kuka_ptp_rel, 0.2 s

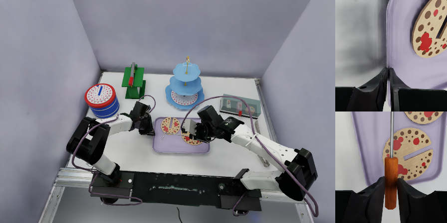R joints 45 72 53 -41 -10 -41, 203 -98 134, 24 47 -85, 97 -9 22, 20. L joints -22 87 39 -12 14 -31, 262 136 32, 36 -41 -84, 1 -90 44, 4. Camera -194 35 921, 56 3 -83, 6 -100 1

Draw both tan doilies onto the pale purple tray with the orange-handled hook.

R: PTP_REL {A1 -1.10, A2 2.61, A3 -2.51, A4 3.74, A5 -2.95, A6 1.08}
R: GRIP(0.1)
L: PTP_REL {A1 0.01, A2 0.14, A3 0.03, A4 0.03, A5 0.14, A6 -0.03}
L: GRIP(0.0)
